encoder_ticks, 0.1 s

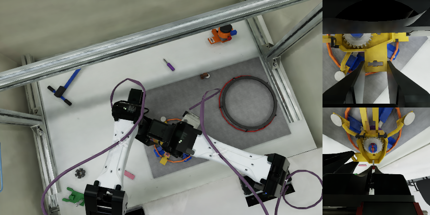R joints 51 118 108 -79 -2 98, 222 36 129, -1 1 -100, -73 -68 0, 9. L joints -27 120 100 -78 18 -67, 283 73 104, -25 -22 -94, -67 74 0, 37. Camera 233 70 956, 18 -5 -98, -28 -96 0
2630,3396,3274,1152,2027,3168,9,1743,3419,3181,1163,2253,1286,37

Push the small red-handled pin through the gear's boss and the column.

2623,3403,3254,1177,2033,3171,0,1743,3419,3181,1163,2253,1286,0
